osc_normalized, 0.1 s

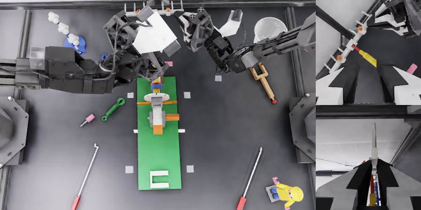R 312 -56 109, 76 65 -3, -1 -3 -100, 5. L 180 15 232, 74 -38 -55, -64 -62 -44, 20. Camera -156 -7 800, 29 1 -96, -1 -100 -1

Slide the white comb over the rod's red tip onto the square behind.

[-0.011, 0.001, 0.001, 0.000, 0.000, 0.000, 1.00, 0.000, 0.000, 0.000, 0.000, 0.000, 0.000, 0.31]
